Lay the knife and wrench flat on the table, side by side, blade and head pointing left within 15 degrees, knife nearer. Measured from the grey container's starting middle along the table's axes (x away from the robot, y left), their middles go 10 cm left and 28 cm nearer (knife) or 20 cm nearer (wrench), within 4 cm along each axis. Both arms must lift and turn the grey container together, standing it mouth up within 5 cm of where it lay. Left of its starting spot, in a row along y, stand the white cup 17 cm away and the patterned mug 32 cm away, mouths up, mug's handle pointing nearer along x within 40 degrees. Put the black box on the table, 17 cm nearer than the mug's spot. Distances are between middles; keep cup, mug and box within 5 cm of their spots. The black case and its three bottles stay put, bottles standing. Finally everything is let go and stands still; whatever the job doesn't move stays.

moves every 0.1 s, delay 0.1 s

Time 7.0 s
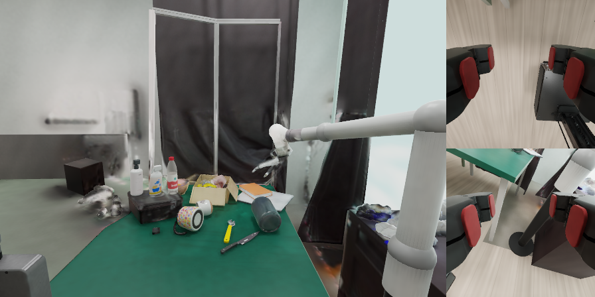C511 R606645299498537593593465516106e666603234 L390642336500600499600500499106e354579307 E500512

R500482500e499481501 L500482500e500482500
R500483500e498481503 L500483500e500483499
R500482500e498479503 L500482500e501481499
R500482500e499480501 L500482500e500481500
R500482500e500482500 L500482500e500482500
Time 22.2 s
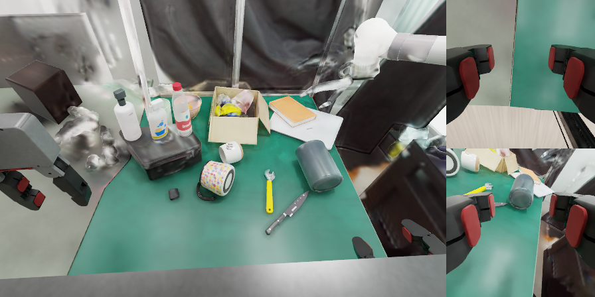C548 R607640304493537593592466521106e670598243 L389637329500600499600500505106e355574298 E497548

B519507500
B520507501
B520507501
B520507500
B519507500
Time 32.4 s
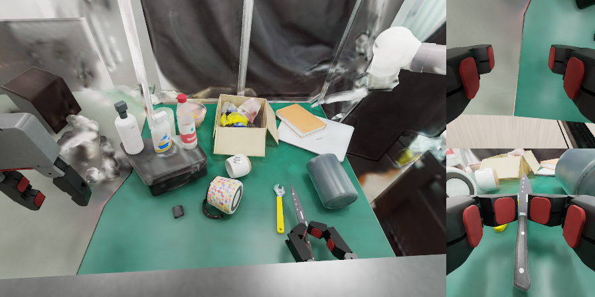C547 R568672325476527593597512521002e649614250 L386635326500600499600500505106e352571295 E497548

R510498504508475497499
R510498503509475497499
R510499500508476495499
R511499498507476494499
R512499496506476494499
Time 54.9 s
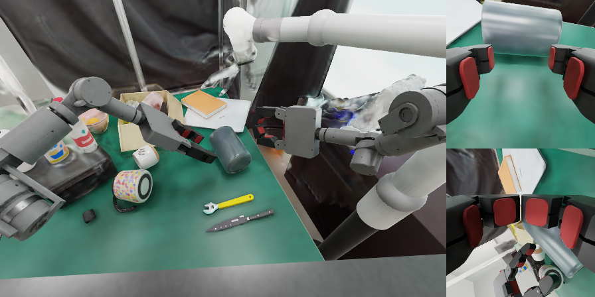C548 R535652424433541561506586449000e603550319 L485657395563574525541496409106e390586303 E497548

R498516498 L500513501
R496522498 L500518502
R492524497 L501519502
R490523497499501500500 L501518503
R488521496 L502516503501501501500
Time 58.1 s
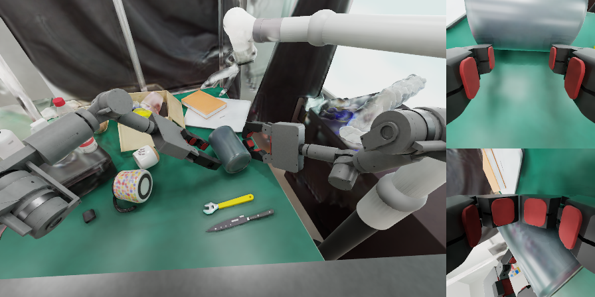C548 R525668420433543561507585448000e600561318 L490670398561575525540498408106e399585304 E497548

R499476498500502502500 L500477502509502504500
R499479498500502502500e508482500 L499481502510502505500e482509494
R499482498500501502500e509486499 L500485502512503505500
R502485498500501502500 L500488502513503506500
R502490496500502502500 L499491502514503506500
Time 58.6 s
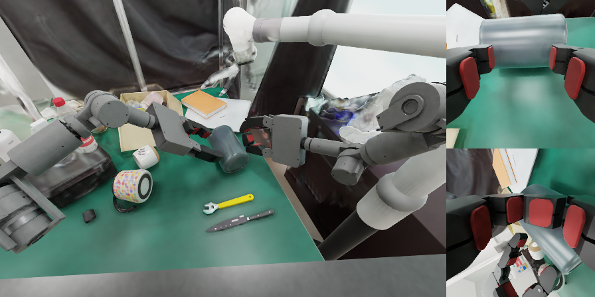C548 R524657418433541562503585448001e602551318 L492657399558572537535519408106e390591301 E497548

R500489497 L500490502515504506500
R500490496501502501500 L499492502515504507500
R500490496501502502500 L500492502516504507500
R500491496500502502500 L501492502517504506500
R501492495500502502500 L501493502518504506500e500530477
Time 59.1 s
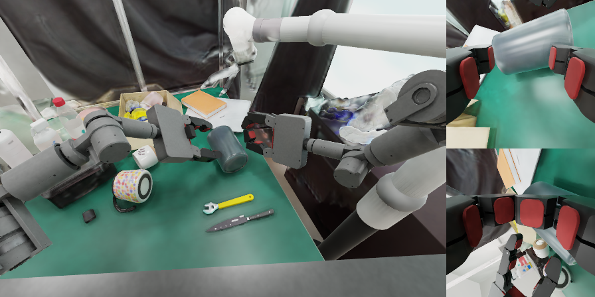C548 R524653416434538565499585448000e602547318 L492652400553566553526547416106e386599295 E497548

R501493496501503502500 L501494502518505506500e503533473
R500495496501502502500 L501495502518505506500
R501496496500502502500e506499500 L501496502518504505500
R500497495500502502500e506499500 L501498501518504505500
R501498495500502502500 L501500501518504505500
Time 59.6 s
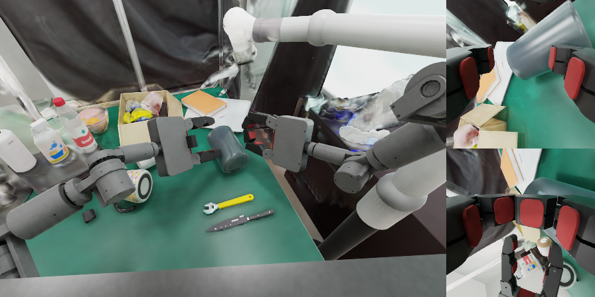C548 R524650413435536567494586449000e603545318 L492649402552550569514575435106e385614281 E497548

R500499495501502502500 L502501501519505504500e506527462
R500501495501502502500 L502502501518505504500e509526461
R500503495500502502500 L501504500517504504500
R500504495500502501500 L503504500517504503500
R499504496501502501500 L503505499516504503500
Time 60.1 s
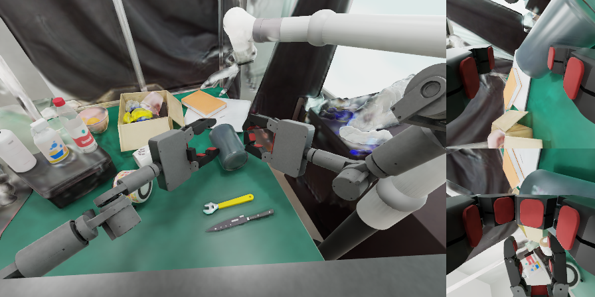C548 R525650411437533570489586450000e604547318 L493650403555529578504593462106e389626263 E497548

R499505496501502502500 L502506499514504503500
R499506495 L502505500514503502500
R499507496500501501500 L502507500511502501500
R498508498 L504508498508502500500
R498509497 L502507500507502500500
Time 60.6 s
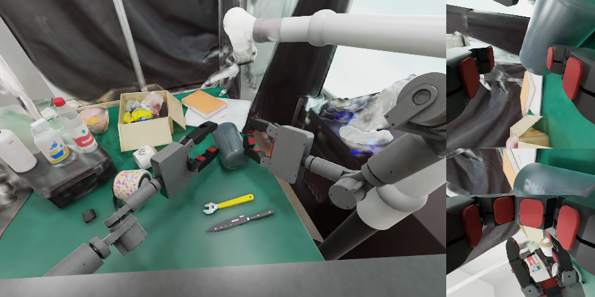C548 R524653409438530572486586451000e603552318 L493653404558512581499599485106e402631251 E497548

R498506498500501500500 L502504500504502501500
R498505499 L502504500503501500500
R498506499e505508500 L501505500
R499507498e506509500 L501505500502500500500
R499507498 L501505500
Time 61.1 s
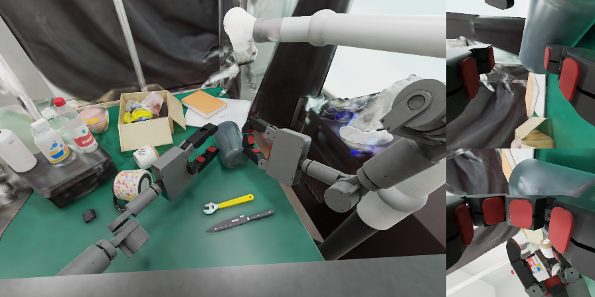C548 R523655409439530573484586452000e603555318 L493655404559507580498600493105e408630251 E497548

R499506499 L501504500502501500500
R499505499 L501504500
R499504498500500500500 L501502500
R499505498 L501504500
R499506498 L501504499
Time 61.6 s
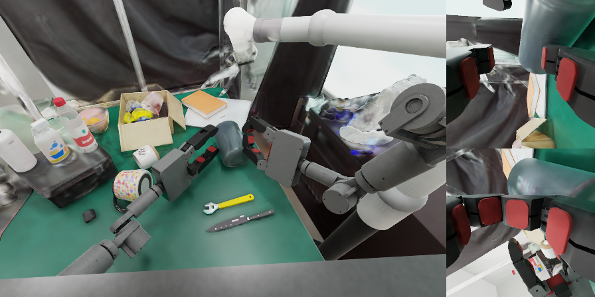C548 R523656409439528574483586453000e604558318 L493657404560505580498600496101e410630252 E497548

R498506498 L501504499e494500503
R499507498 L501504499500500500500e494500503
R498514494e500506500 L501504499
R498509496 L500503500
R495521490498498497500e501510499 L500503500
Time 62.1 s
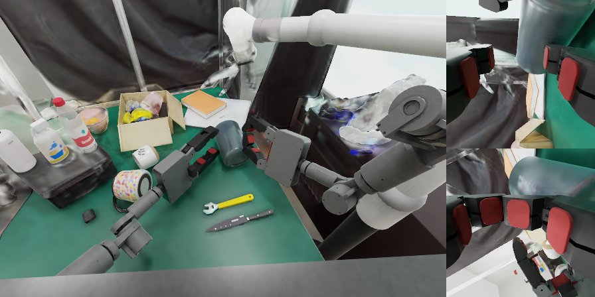C548 R523655410439527574482587453000e603558318 L494659404560505580498600496106e409630253 E497548

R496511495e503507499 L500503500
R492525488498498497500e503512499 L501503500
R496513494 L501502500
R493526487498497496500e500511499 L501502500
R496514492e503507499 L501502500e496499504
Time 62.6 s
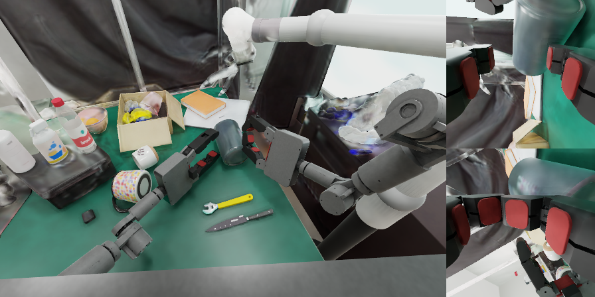C548 R522655411439526575481587454000e603560318 L494662403560506580497600495106e409630253 E497548

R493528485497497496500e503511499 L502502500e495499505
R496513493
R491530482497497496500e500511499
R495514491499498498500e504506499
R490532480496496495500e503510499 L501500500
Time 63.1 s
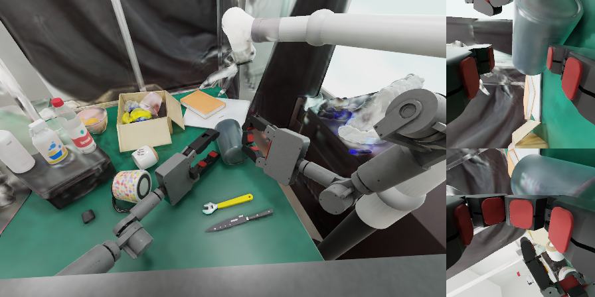C548 R522655412439525575479587455000e603560318 L494662403560505580497600495106e408629254 E497548

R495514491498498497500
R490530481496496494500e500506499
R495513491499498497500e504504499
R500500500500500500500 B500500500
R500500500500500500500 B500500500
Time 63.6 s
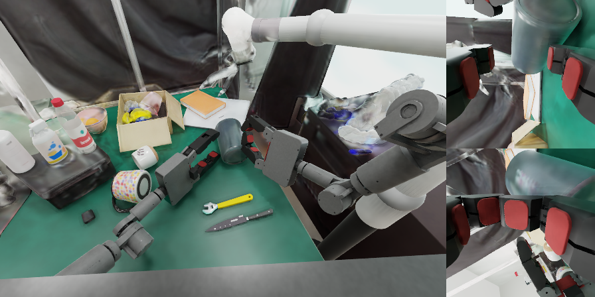C548 R521655412439526575480587454000e603561318 L494662403560506580497600495106e408629254 E497548

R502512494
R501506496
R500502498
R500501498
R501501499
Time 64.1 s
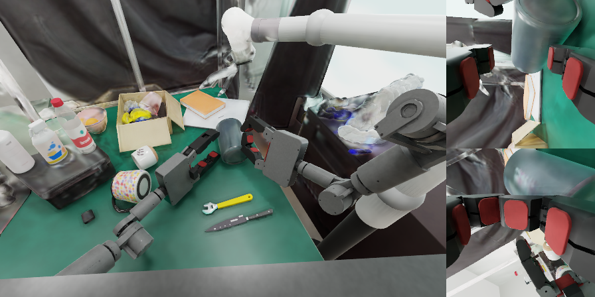C548 R521656411439526575481587454000e603560318 L494662403560505580497600495106e408629254 E497548

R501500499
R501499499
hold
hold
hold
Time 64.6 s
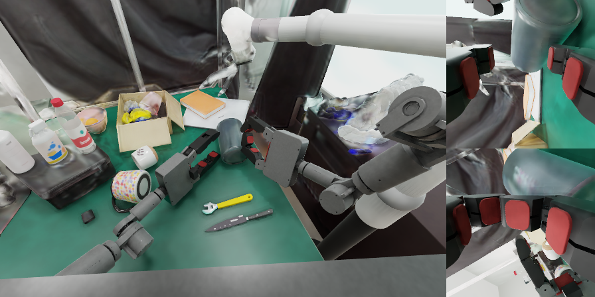C548 R521656410439527574482586453000e603559318 L494662403560505580498600495106e407630254 E497548

hold
L495498500499499501500
R501499499 L490497499498499501500
R503496496 L481497498495497503500
R504493494 L472499498492495504500
R506490493 L468501496490494505500
R507490492 L467502496489493505500
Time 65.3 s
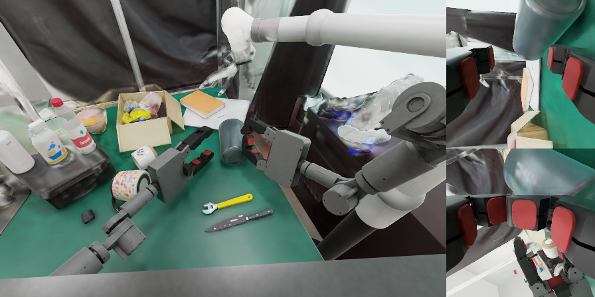C548 R522655408439528574482586453000e604557318 L486659403555514582494599486106e401631249 E497548

R510485491 L467502496489492505500
R512483489 L467503496489492504500
R518478488499498500500 L467503496488492503500
R522473487497495499500 L468502496487492503500
R524474490497493496500 L469501496486491502500
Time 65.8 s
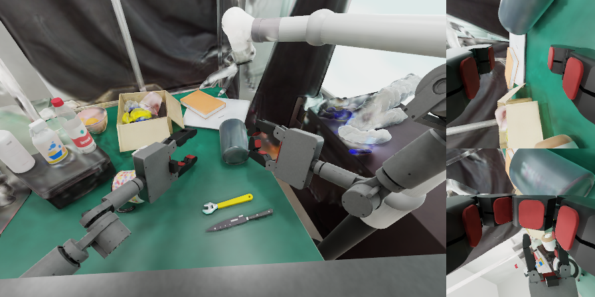C548 R529647401437530572484586451000e609547317 L469661401542536584491593465106e389631249 E497548

R524477493497492494500 L470501496486490501500e502495519
R516496505498491490500e512472492 L472500495484490498500
R508513516500491487500e501488497 L473499495483490496500
R500525520500493487500 L479498494480489493500
R493530521501495488500 L483498494477489490500
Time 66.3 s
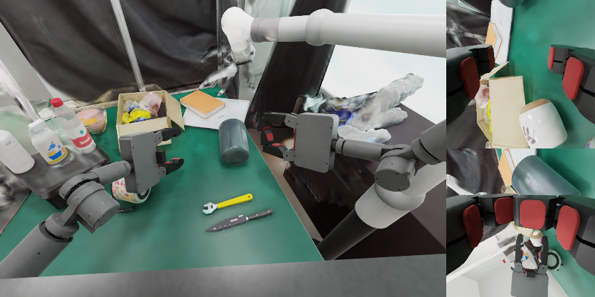C548 R538644404433543561505585447000e615532314 L454661399528559576502578438106e389626262 E497548

R490529517501496491500 L497495494477492486500
R489525514501497493500 L506495494478494484500
R491517508500499495500 L518494494479497482500
R492510503 L525493495480500480500e496467535
R495504501 L531492496482502480500e494466532
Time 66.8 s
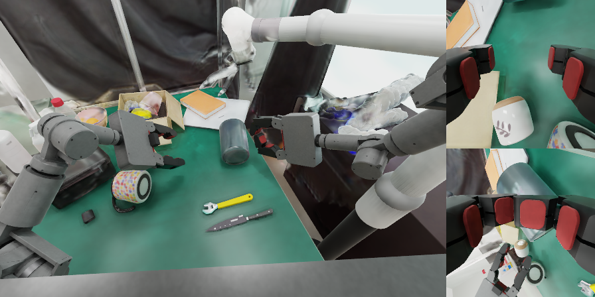C548 R534656411437551558520583448000e607537316 L456660396540576551527543414106e393612284 E497548

L533492498483503481500
L532493498487505484500
L529493499490505487500
L525496500492504490500
L522496501494503492500
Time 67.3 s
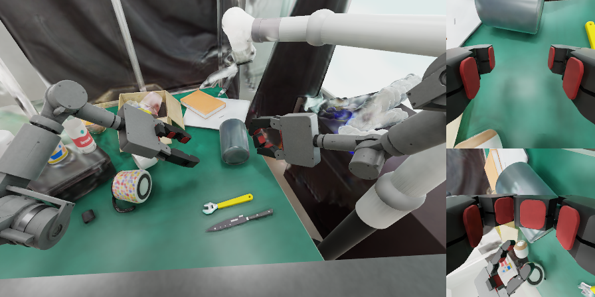C548 R533657411437551558520583448000e606538317 L471659394564572527529510405106e393596297 E497548

L515498501497502495500
L509498501498501497500
L503500501
hold
hold
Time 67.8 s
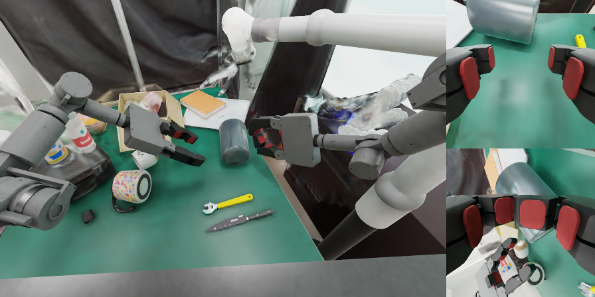C548 R533657411437551558520583448000e606538317 L476658394569569521527503404106e395588302 E497548

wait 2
B505501497
B509503495
B514504493
B517505491
B518505491
B518505490
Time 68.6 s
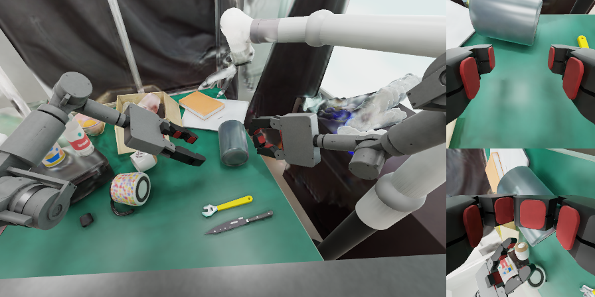C548 R532659411437551558520583448000e605540317 L475661393569569521527503404106e394591301 E497548

B518505490
B518505490
B518504490
B519504490
B519504489
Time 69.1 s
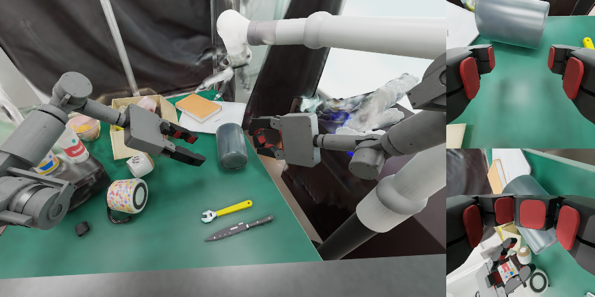C548 R529655414436551558520583448000e603536321 L473656396569569522528503404106e392587303 E497548

B519504489
B519504489
B519504489
B518504490
B518504490
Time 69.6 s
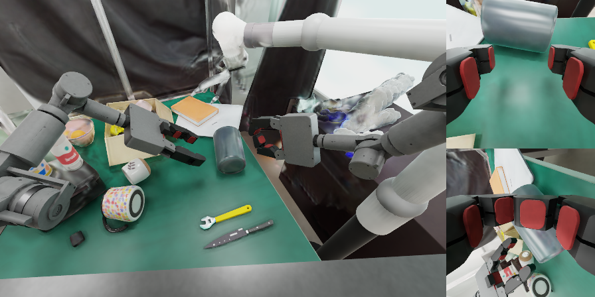C548 R531658411437551558520583448000e604539317 L474659394569569521527503404106e393589302 E497548

B518504490
B519504490
B519504489
B514503492
B510502495
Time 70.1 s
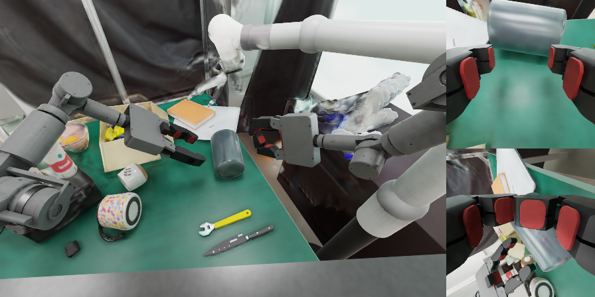C548 R532659412437551558520583448000e605540317 L475660395569569521527503404106e394591302 E497548

B505501497
hold
hold
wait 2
R500504500 L500503500
R500508500 L500506500
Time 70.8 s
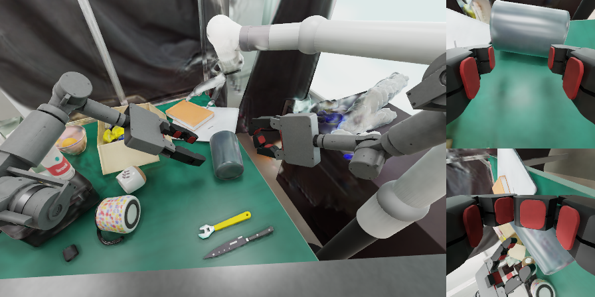C548 R533663411437551558520583448000e606545317 L476664394569569521527503404106e395595301 E497548

R499516499 L501513500
R497522498499501501500 L502519500
R495522496498502502500 L503520500501501500500
R493520495498502502500 L504518500
R491518495498502502500 L505516500
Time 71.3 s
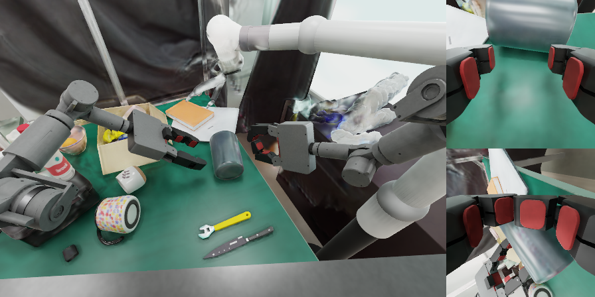C548 R531673410437551558518583446000e605552318 L477672394569569522526504404106e396595301 E497548

R490516495498502502500 L506515501
R489513495 L508512501e503488506
R489511496499501501500 L509510501500501500500e504485507
R492505497 L508503501
R495502498 L508501500
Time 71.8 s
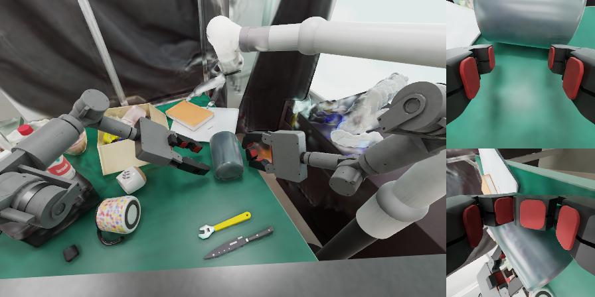C548 R524677408437551559514582444000e601556319 L478676394570569521525504403106e396589302 E497548

R496500499 L507500498
R496499499 L507500497
R496499499e504500500 L506501498
R496500499e505501500 L507501497
R497501499 L506500498
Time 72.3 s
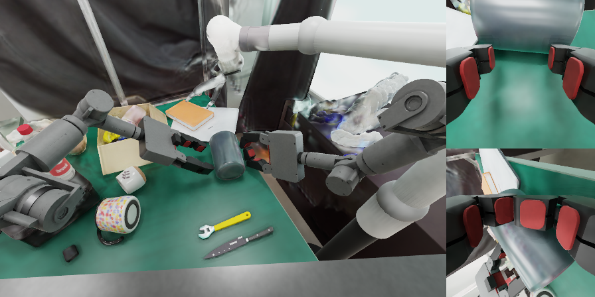C548 R522676408437551559514582444000e600555319 L482675394570568521525505403106e398591302 E497548

R497501499 L505501499
R498501499 L503502500
R498501499 L502501500e495499501
R499501499 Le494500501
hold
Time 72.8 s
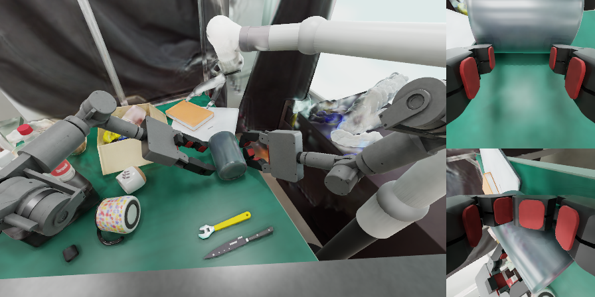C548 R521675408437550559513582444000e600555319 L484675394569569521525505403106e397591302 E497548

hold
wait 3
R498501499 L501501500
R497501499 L503501501
R497501499 L503500501
R497501498 L502500501
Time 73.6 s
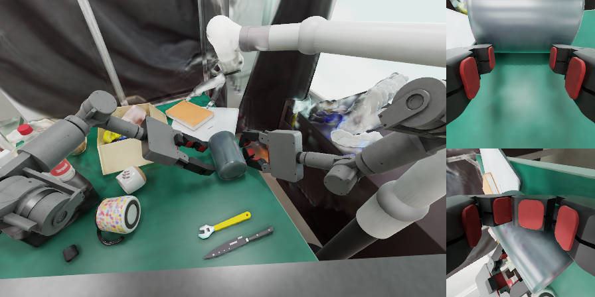C548 R521675409437550560513582444000e600555319 L484675394569569521525505403106e397591302 E497548

R498501498 L502500501
R499501499 L502500500
R498501498
R498501498
R499501499
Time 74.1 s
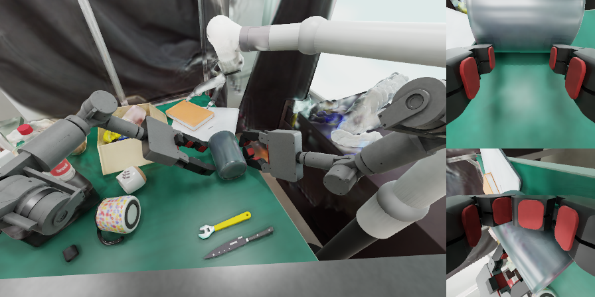C548 R521675409438550560513582444000e600555319 L484675394569569522526505403106e397590302 E497548

R498501498
R498501498
R499501498
R502501499 L498500499
R505501500 L495500498
R504502500 L496503498
R503503501 L497507499
R501504501 L498508499
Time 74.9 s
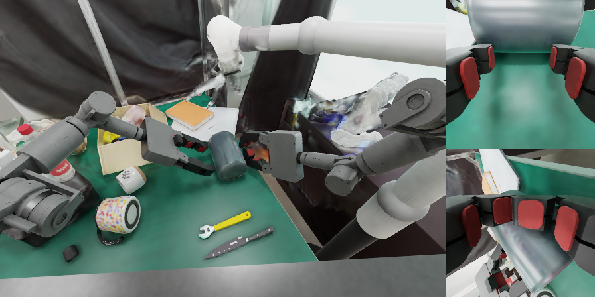C548 R521676408437551559514582444000e601556319 L484676393570569521525504403106e397591302 E497548

R501504500 L500507500
R499502499 L502504501
R496500499 L504501501
R496500500 L505500501
R496500499 L504500501
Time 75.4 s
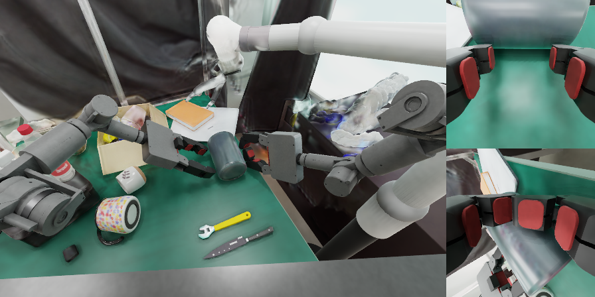C548 R521677408437551559514582444000e601557319 L483679393569569521526504403106e397591302 E497548

R497500499 L503500501e498495503
Re504501500 Le497496502
Re505501500
hold
hold
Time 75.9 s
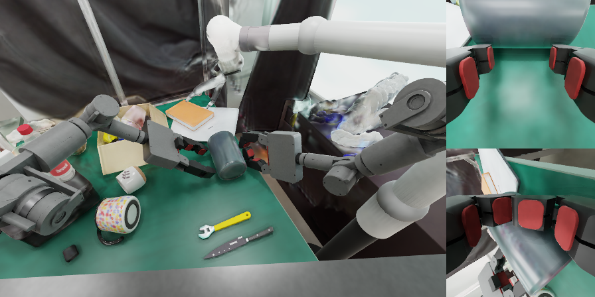C548 R521677408437551559513582444000e601556319 L484680393569569521526504403106e397590302 E497548

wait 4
R499501499
R498496499 L502495500
R498490499 L502489500
R498482498 L501482499504500501500
R498477497501498499500 L501477499508500502500
R498477496502498499500 L500480497510500502500
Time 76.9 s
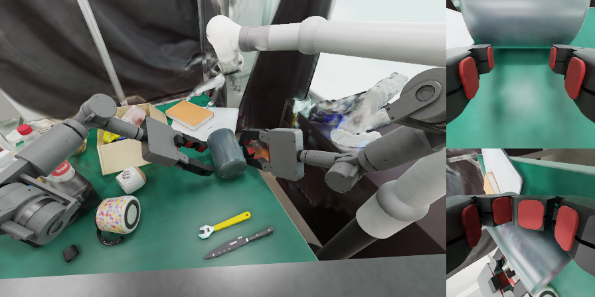C548 R521672408438551559513582444000e601552319 L483674393568569524526508404106e394595299 E497548

R498479496502498500500 L500480498512500503500
R498483496502498500500e507488498 L500484498513499504500
R498486495502498500500 L500487498513499504500e484524478
R498488494502498499500 L499489497514500504500e485523477
R498489494503498499500 L500489498516500504500
